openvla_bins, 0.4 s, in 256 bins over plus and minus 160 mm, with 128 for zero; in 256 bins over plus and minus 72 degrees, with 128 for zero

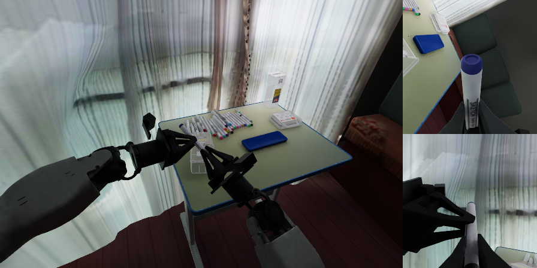R 13 47 519, -65 -71 25, 70 -44 56, 12. L -26 20 532, 85 -23 48, 29 -55 -78, 13. Base. Camera 536, -1 -80 -60

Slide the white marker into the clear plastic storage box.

127 127 128 128 128 128 0 126 123 126 130 128 128 0 128 128 128
